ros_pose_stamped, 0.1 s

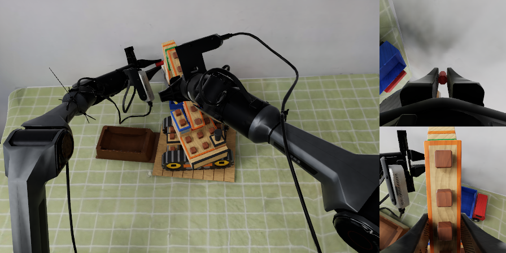R 443 39 227, 70 29 -65, 38 -93 -1, 31. L 612 130 121, 63 -75 -21, 56 25 79, 11. Camera 13 -3 711, 54 5 -84, 1 -100 -5
right_pose: {position: {x: 0.4433, y: 0.0394, z: 0.2271}, orientation: {x: -0.891, y: -0.174, z: -0.411, w: 0.085}}
right_gripper: {position: 0.0313}
left_pose: {position: {x: 0.6120, y: 0.1304, z: 0.1206}, orientation: {x: 0.611, y: 0.481, z: 0.019, w: 0.629}}
left_gripper: {position: 0.0113}

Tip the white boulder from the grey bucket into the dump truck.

right_pose: {position: {x: 0.4467, y: 0.0351, z: 0.2184}, orientation: {x: -0.898, y: -0.156, z: -0.405, w: 0.072}}
right_gripper: {position: 0.0271}
left_pose: {position: {x: 0.6148, y: 0.1219, z: 0.1220}, orientation: {x: 0.626, y: 0.448, z: 0.036, w: 0.637}}
left_gripper: {position: 0.0066}
